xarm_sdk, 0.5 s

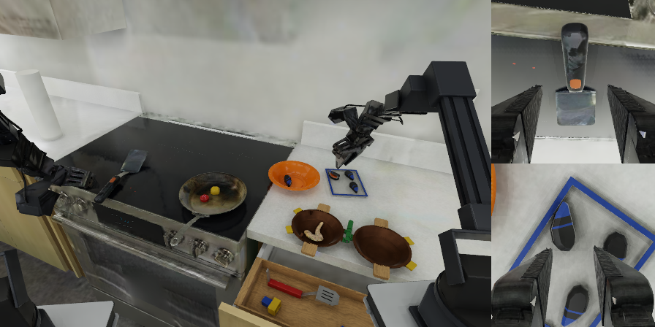R 600 -368 66, 32 15 -94, 45 -89 1, 33. L 519 421 87, 56 -16 -81, 28 96 1, 53. Camera -186 16 596, 84 -6 -54, -8 -100 0
right.set_servo_cartesian([600.5, -367.5, 65.7, 179.5, -20.6, 27.1])
right.set_gripper_position(427)
left.set_servo_cartesian([518.7, 420.9, 86.6, 179.4, 35.6, 163.4])
left.set_gripper_position(687)

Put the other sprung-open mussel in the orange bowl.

right.set_servo_cartesian([602.4, -356.8, 25.9, 179.9, -19.7, 26.8])
right.set_gripper_position(423)
left.set_servo_cartesian([518.5, 420.7, 86.7, 179.4, 35.5, 163.3])
left.set_gripper_position(704)
